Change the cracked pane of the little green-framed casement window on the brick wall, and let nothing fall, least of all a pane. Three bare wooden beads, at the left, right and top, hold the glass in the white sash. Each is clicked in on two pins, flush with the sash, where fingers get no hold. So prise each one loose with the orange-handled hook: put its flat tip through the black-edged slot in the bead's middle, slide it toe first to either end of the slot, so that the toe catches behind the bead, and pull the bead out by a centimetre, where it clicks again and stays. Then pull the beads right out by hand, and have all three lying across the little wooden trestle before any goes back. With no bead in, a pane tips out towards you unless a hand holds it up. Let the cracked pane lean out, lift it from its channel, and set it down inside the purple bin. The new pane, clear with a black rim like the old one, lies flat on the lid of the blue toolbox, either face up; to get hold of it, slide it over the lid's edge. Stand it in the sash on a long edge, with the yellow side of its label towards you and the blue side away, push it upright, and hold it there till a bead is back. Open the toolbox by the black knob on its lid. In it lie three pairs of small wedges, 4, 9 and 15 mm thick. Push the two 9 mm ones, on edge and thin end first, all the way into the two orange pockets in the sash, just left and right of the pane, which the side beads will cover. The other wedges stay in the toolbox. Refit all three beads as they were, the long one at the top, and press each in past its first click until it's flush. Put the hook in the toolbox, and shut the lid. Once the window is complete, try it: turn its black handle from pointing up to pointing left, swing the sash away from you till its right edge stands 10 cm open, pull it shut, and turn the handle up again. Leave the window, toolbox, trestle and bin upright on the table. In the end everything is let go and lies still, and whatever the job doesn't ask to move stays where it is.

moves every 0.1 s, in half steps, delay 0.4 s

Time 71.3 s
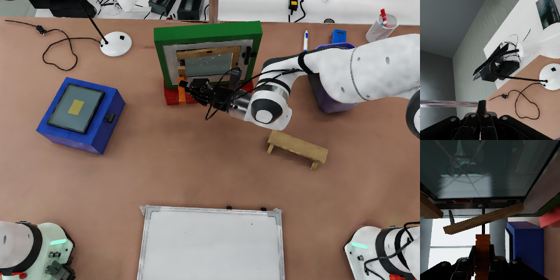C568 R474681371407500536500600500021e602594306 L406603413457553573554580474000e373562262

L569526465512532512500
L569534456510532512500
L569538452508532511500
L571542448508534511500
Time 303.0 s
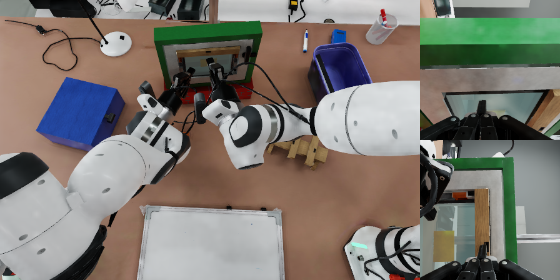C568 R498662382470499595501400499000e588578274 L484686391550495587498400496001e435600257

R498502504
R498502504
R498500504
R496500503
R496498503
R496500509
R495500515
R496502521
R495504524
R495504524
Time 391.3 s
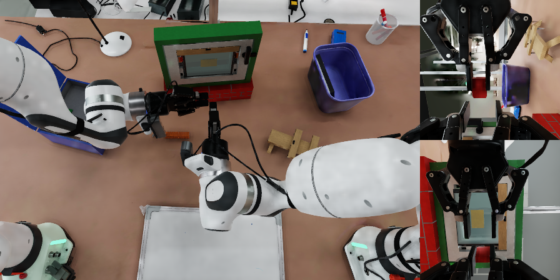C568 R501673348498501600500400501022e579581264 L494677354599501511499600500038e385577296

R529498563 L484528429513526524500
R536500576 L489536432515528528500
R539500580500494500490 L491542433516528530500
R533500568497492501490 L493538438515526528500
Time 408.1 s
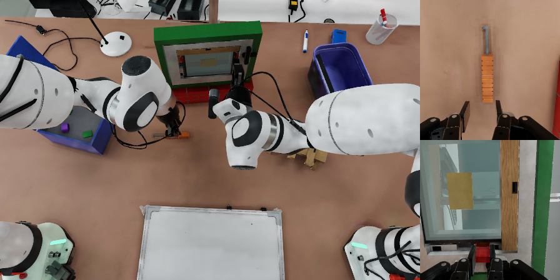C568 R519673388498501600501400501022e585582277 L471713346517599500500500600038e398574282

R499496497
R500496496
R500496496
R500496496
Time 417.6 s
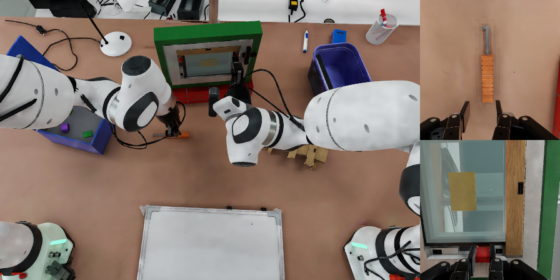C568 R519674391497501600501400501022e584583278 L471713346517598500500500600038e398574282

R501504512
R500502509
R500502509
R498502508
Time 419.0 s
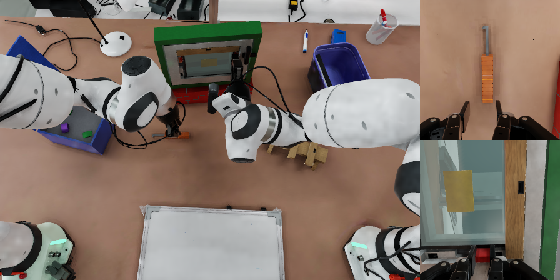C568 R519674393497501600501400501022e584584279 L471713346517598500500500600038e398574282

R497500510
R496500516
R496500518
R496500518
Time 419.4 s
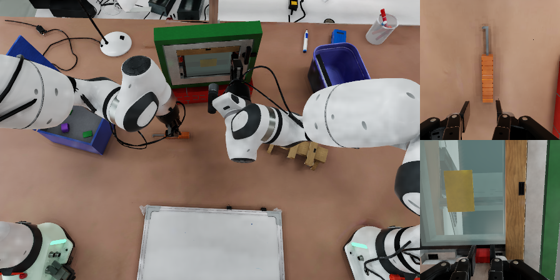C568 R519674393497501600501400501022e584584279 L471713346517598500500500600038e398574282

R496500513
R496500513
R496500513
R496500513
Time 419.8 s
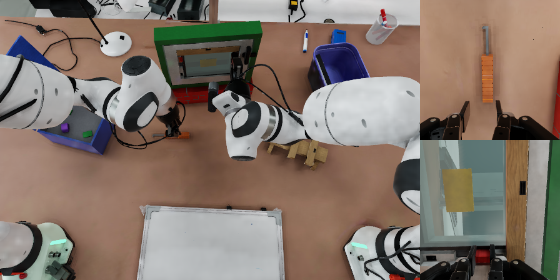C568 R519674395497501600501400501022e584584280 L471713346517598500500500600038e398574282

R496500513
R496500513
R496500513
R496500513
R496500513501502498514 L488512505
R496500513501502498510 L477526511499504497500
R496500513501502498510 L477548511
R496500513500502500505 L481568511
R501498512 L490564511
R502498496 L502570510
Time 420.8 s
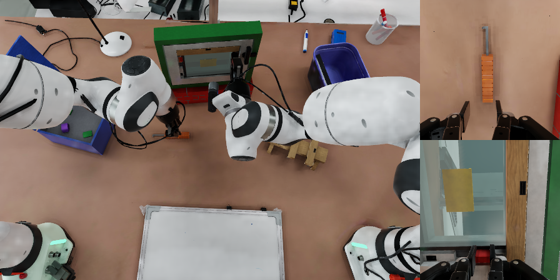C568 R519674395497501600501400501027e584584280 L470714347518598500500500600038e398574282

R504496484 L507568508
R503496481 L509556509
R504496470 L510548512
R504496464 L509540513
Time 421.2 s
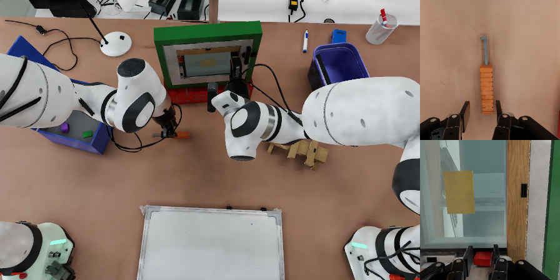C568 R518674395497501600500400501032e584584280 L467719347518598498502501600038e399576284

R509494460 L511534514
R514494458 L513534515
R518492460 L513530515
R521490466503506499500 L513534515
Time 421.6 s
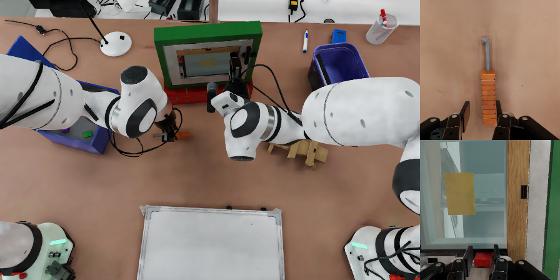C568 R517674394496502600501400502032e584584279 L466724346517598498502501600038e401578286

R524488470504506502500 L513538515
R525486472502506501500 L513542515
R524488474502506501500 L513538515
R524486474502506501500 L513532515
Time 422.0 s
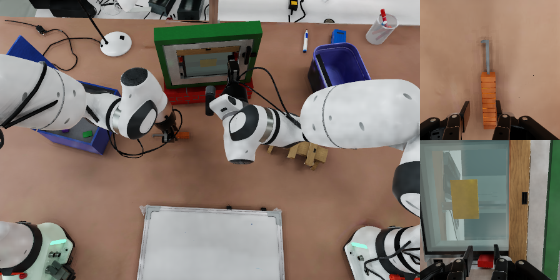C568 R516675392495502600500400502032e583584279 L466726346517598498502501600038e401579287

R521488477502506501500 L513526515
R514490480 L513524515
R508492488 L513522515
R504496497 L513522515
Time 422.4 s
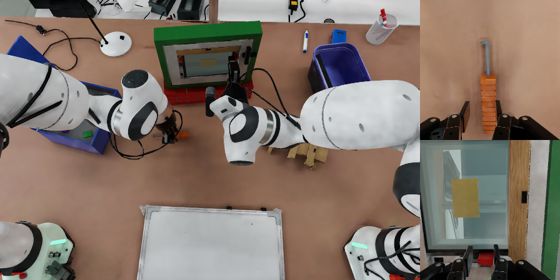C568 R517675391496501600500400501032e584584278 L466728346517599498502501600038e402579288

L511522514
R499504506 L506518510
R499504506 L504510504
R499506506
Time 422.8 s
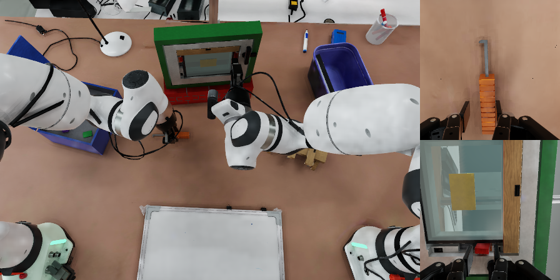C568 R519673388498501600500400501032e584582277 L467728346518598499502501600038e403580289

R499504506 L501494498
R499504506 L499492497
R499506506 L499492497
R499504506 L497494496
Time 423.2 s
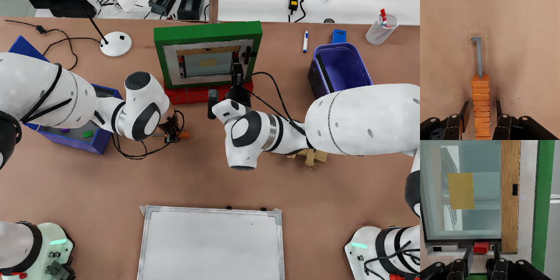C568 R519673388498501600500400501032e585582276 L468732348518598499502501600038e404582291

R497504505 L497494496
R496504504 L497494496
R494504504 L497494496
R494504504 L497494496
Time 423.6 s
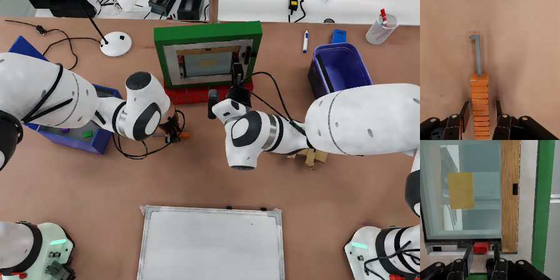C568 R519673388498501600500400501032e585582276 L468732348519598499502500600038e404583291

R495504502 L497494496
R496502503 L497494496
L496494496
L496496496
L494498495
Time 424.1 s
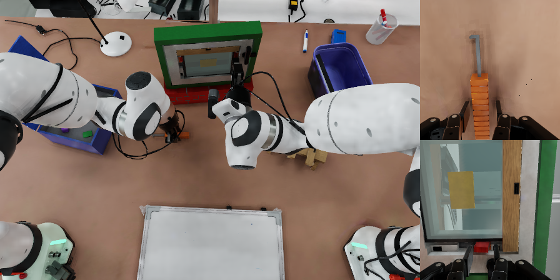C568 R519673388498501600500400501032e585582277 L468731348519598499502500600038e404583291

L495500493
L496500496
hold
hold
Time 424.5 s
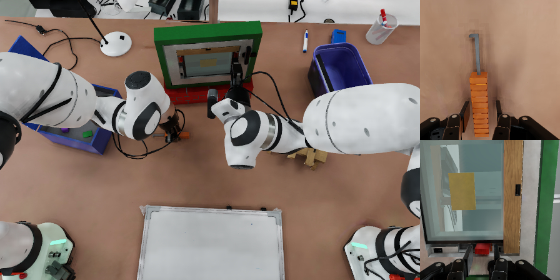C568 R519674389498500600500400500032e584582277 L468731348519598500502500600038e404582291

hold
hold
R501500498500500500467
R501500498500500500467
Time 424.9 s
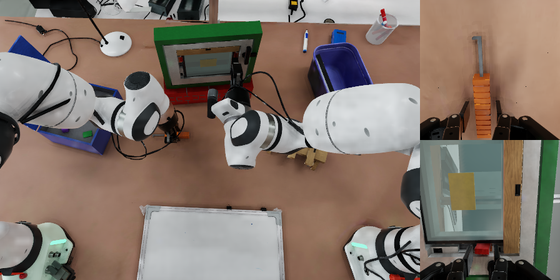C568 R519674389498500600500400500032e584582277 L468731348519598499502500600038e403582290

R501500498500500500468
R501500498500500500483
hold
hold
hold
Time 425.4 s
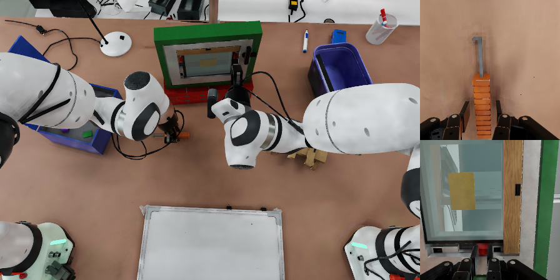C568 R519674389498500600500400500001e584582277 L468731348518598499502500600038e403582290

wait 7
R498500504
R497500510
R497500514
R496500521
R495502524
R491502527
R488504530
R487506531
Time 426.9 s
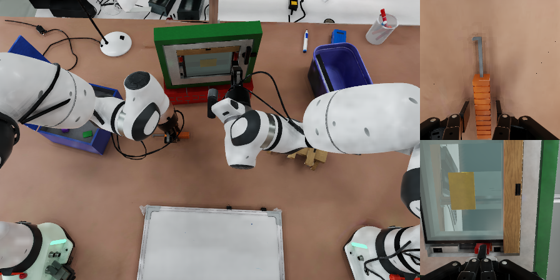C568 R519674389498500600500400500000e584582277 L468731348518598499502500600038e403582290

R485506530
R484506532
R483506534
R484506532
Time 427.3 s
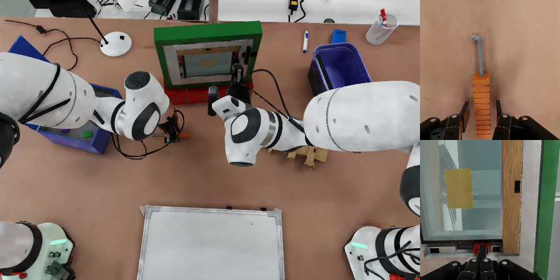C568 R520673391499500600501400500000e584583278 L468731348518598499502500600038e403582290

R484504528
R485504521
R483502516501494498500
R484502514501494498500
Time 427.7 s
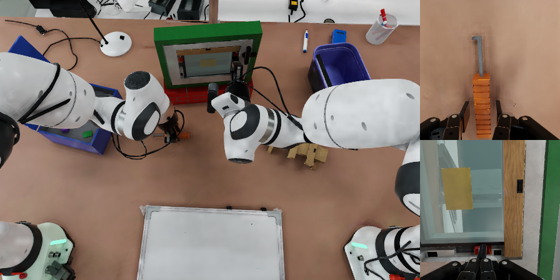C568 R520674394500501600502400501000e584584279 L468730348518598499502500600038e403582290

R484502514501494498500
R488502514
R492502512
R494502513
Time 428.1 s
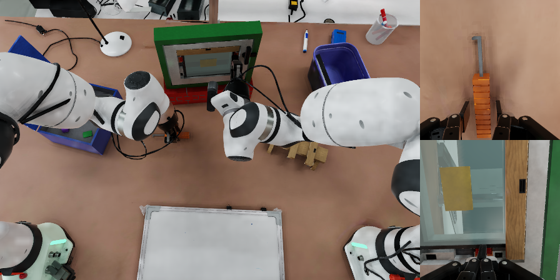C568 R519674395499501600501400501000e583584280 L468730348518598499502500600038e403582290

R495500511
R500500500
hold
hold
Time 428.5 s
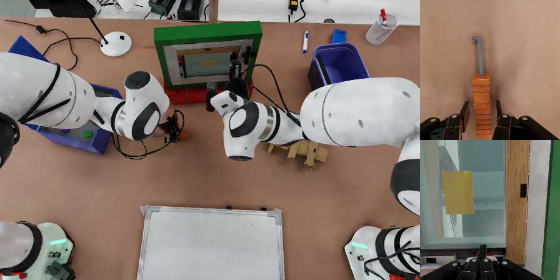C568 R518674395498501600501400501000e583585280 L468730348518598499502500600038e403582290

hold
R502500470500500500538 L500502500500498500462
R503500439499502502538 L500502500500498500462
R505500422499502502537 L500502500500498500464
R521502399495510506525 L500502500502500501480
R542500385489520513513 L500502500502500501480
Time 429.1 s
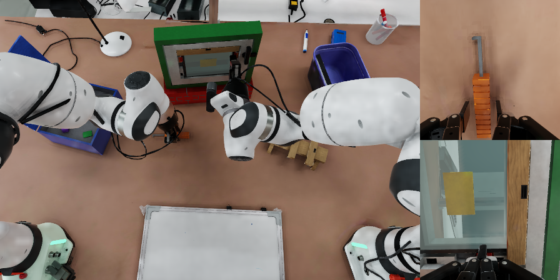C568 R518674395497501600500400501000e583585280 L468730348518598499502500600037e403582290

R551492389488522514500 L500502500502500501480
R560488398487526518500 L500472500
R568488409483528521500 L500442500
R570490423484528519500 L501426498
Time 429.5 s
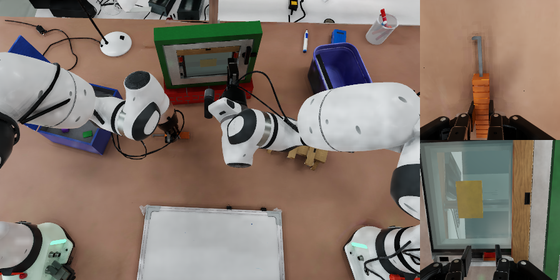C568 R516678387499504600501400504038e583584278 L468730348518598499502500600021e404582290

R570494426483530521500 L499402497
R571500424480532522500 L496390496
R566502426481528520500 L489398495
R567504424481528520500 L475400496500508504490
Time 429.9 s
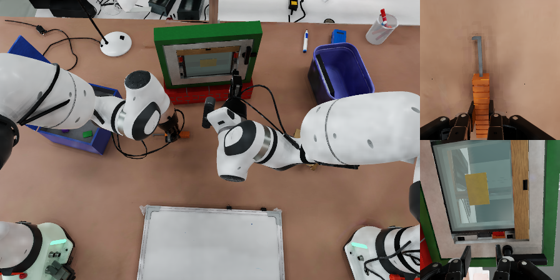C568 R521679377509513599510401512038e585581274 L469727348518598500501500600021e403580288

R568506422480530522500 L462402499502512505490
R566506426480528522500 L460412500504514506490
R571508419478532522500 L439428510505526507490
R577510413474534525500 L421444514507538508490
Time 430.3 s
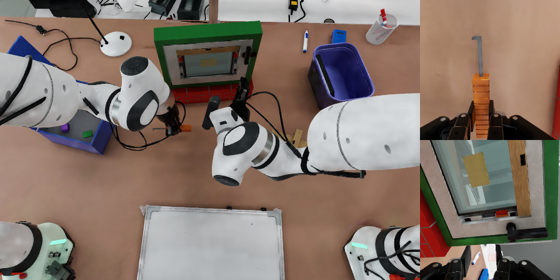C568 R526680371520522595521404518038e587578271 L471713349520598499501501600021e398575283

R584514408471538528500 L405464520509550509490
R586514404470540530500 L395478526509556509490
R588512403470540530500 L393484527509558509490
R589512401471542528500 L394486525508558511490
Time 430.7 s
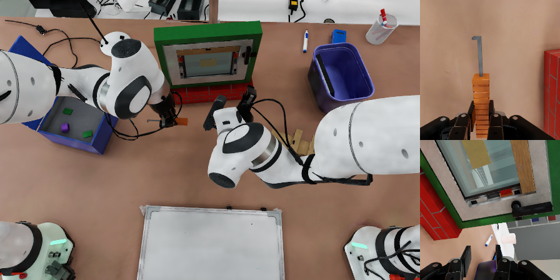C568 R532683364531535589533409524038e590575269 L466702350518598498510500600021e392570279

R588514403471542528500 L395484522506558510490
R587516405471542528500 L397482518506558510490
R587518411471540528500 L396480515505560507490
R585518415471540528500 L395480513505560507490
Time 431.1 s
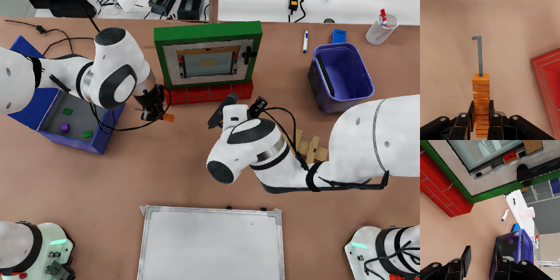C568 R540686354540552575550419530038e596571267 L454701355515599496535498594021e387568278

R585518419469540527500 L393480509505560507490
R584516421469540527500 L393480509505558507490
R583516427468540524500 L393480505504558506490
R582516429468540524500 L394480503501560507490
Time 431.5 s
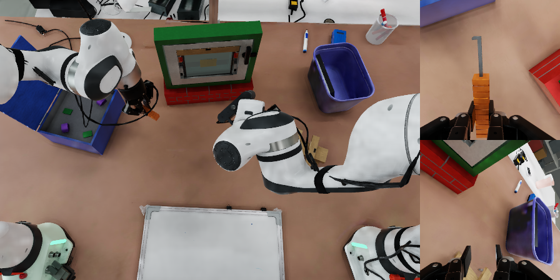C568 R548689346544568559567432529038e602568265 L441700358511599494559498581021e383567278

R580518433467538526500 L393480500501560507490
R578520434467538526500 L393480500501560507490
R575520435467538526500 L392480498502558505490
R572520435465538525500 L393480496500558504490
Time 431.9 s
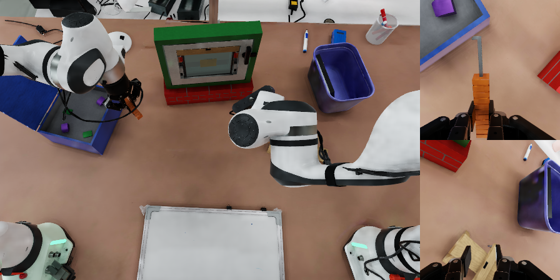C568 R556692341543581539581446523038e608566263 L428699360508599492578499562021e379566277

R570520436466538528500 L393480491500560504490
R566520439466538528500 L392480489498560504490
R566520439466538528500 L394480485498560504490
R562518439466538528500 L394480483496558503490
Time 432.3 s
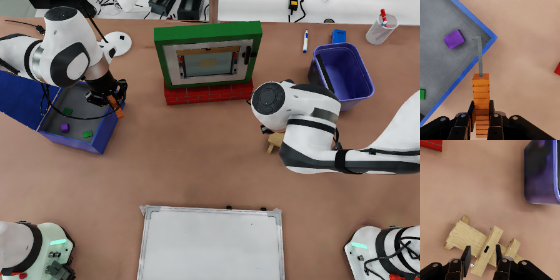C568 R564695338537591519591460514038e613564263 L415698360504599489592501539021e375565276

R560518438466538528500 L394478481496558503490
R555518438466538528500 L394478481496558503490
R551518438466536528500 L398478481496558503490
R542516438469534527500 L405480480497552501490
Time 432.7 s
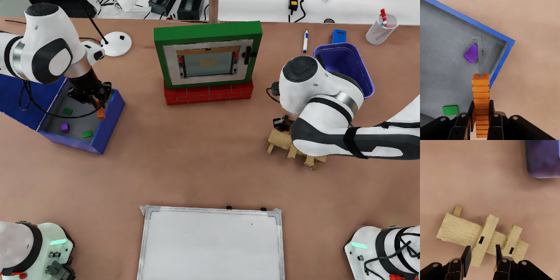C568 R572698336525597499597475500038e617563263 L402697360501599486599501513021e372564274

R532512440473528522500 L422482481497544501490
R527510437472526520500 L445484484499530502490
R522510437472524520500 L463486488501520503490
R520510436472524520500 L475486492502514505490
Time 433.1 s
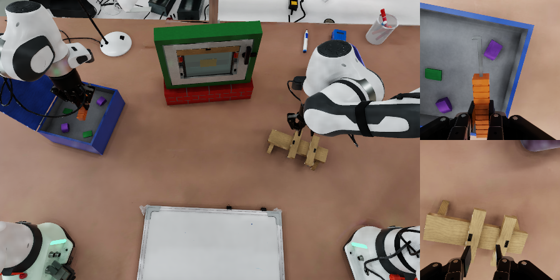C568 R580701335511598482598487485038e620563264 L389695358498598483599500487021e368563272

R512508441477516515500 L479488494502510505490
R508508444478514513500 L479488494502510505490
R502508443478514513500 L480488495503508504490
R500510442475514514500 L482488496503506504490
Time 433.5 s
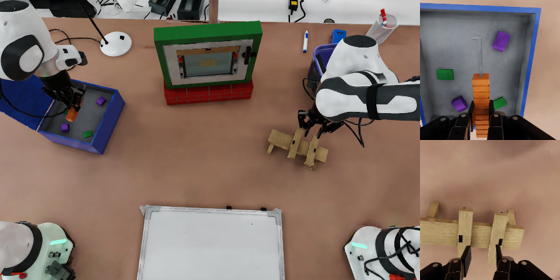C568 R585703334499597474596494474038e622563265 L385695356497598482598498478021e367563270

R503510444475516514500 L487490496
R504510446475516514500 L493494496
R501508449478512513500
R493504452481508511500
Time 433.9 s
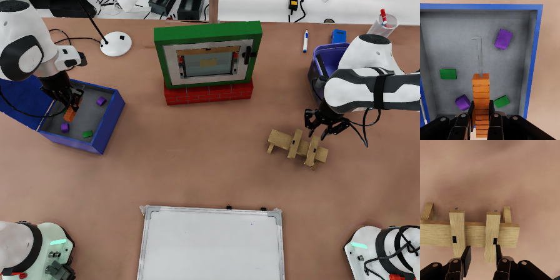C568 R588704333493595470595497468038e623564266 L383694356495598482597500475021e366563269

R486500453485504508500 L502504501
R478496454487502509500 L501504503
R476494454487502507500 L501504503
R476494454487502507500 L500502504
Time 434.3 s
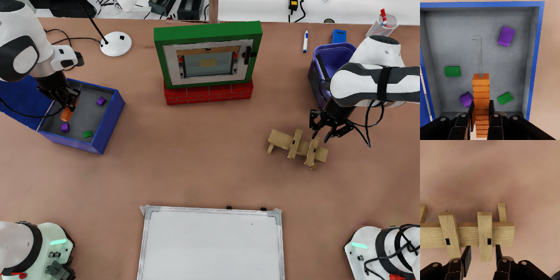C568 R592705332487593466593499462038e623564268 L382693355495598483597501474021e365562268

R478494454487502507500 L500502504
R479496461490500506500 L500502504
R486498471494500504500 L500502504
R492498480 L500502504
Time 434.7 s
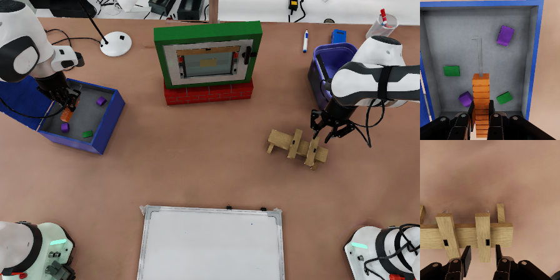C568 R592706332486592465592499461038e623564268 L382693355495598483597501474021e365562268

R497498487 L500502504
R498496495 L500502504
R501494498 L500502504
R500494500 L500502504
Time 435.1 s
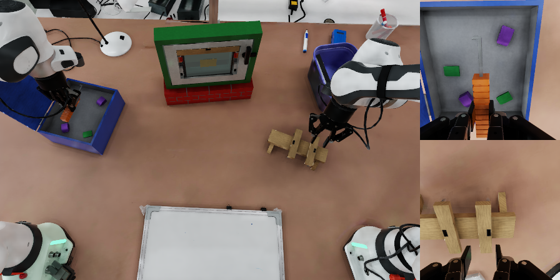C568 R589705327484590460592499461038e623564268 L382693355495598483597501474021e365562268

R500494500 L500502504
L500502504
L500502504
L501504503
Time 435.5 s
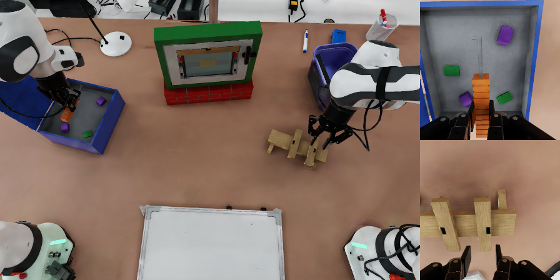C568 R589705327484590460592499462038e623564268 L382693355495598483597501474021e365562268

L501504503
R504504502
R503504504
R503502504
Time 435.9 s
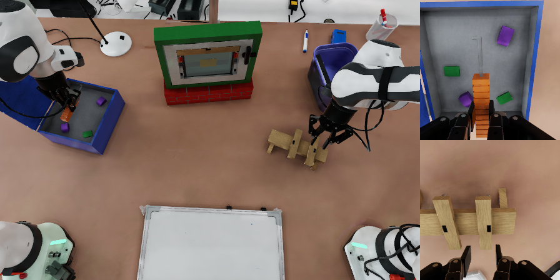C568 R589705326483590460592500462038e624564267 L382693355495598483597501474021e365562268

R503502504
R501502503
hold
hold
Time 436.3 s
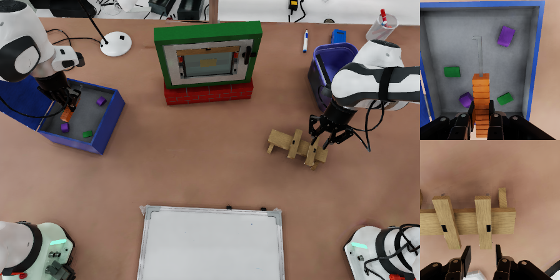C568 R589705326483590460592500461038e624564267 L382693356494598483597501474020e366562268

hold
R499524502500500500507 L505510512
R498544499501500498507 L508520524501502498490
R498556499501500498506 L508542524
R498564499 L507562517
R497556501 L506572510
R498546504 L507570504
R496534504 L509558500498500495490
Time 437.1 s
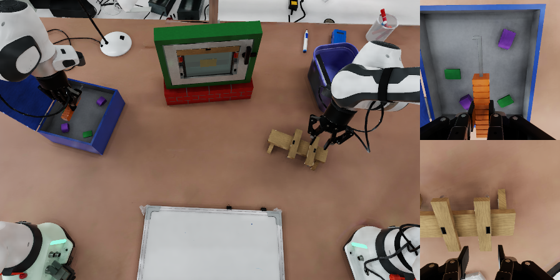C568 R589707326484591461592499460045e623564268 L382695358494599484597502474020e367563271

R495530506 L510544498499502493490
R492526507500496504500 L511534496499502493490
R492524507500496504500 L512522495497502492490
R492520507500496504500 L512518495497502492490
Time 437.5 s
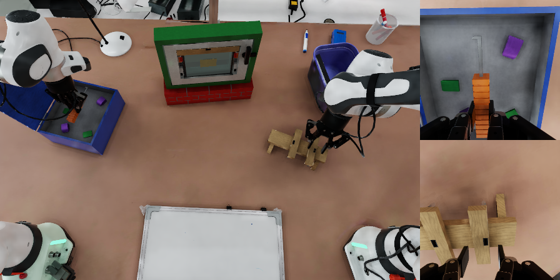C568 R590714325485591461591498459044e620566272 L382705359492598484597504474020e370565277

R492516507 L512518495497502492490
R492512507 L511516496499502493490
R492512507 L511518496499502493490
R492510507 L511522496499502493490
